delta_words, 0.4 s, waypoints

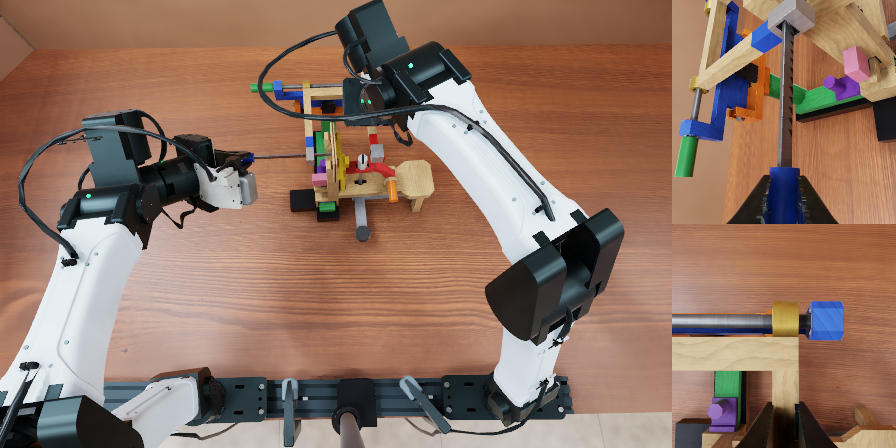R 55 583 393, -7 88 48, 100 4 7, 12. L -145 576 293, 64 54 55, 2 70 -72, 14. Camera 787, 0 95 31, 100 0 0

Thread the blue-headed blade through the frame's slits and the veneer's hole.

R right 2 away 1 tipaway 1 close 12 L right 16 down 1 away 1 ccw 1 close 12
